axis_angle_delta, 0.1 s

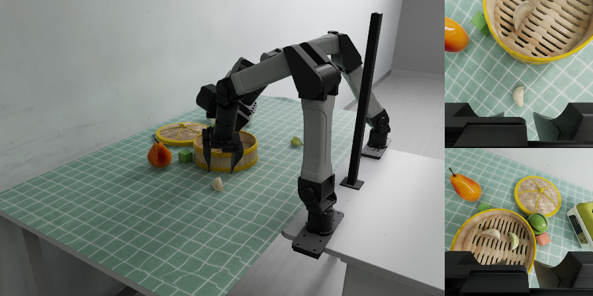R 400 6 104, 59 6 -80, 28 -95 13, 62. L 316 265 68, 23 -13 -96, -78 -62 -10, 62. Camera -237 1135 594, 49 -77 -41, -85 -53 0

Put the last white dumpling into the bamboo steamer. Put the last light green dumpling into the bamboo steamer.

right position: -2.9 -2.6 2.9; rotation: 0.74 -0.09 -0.67 10.0; gripper: 6.2
left position: 0.1 0.0 0.3; rotation: -0.24 -0.96 -0.15 0.7; gripper: 6.2
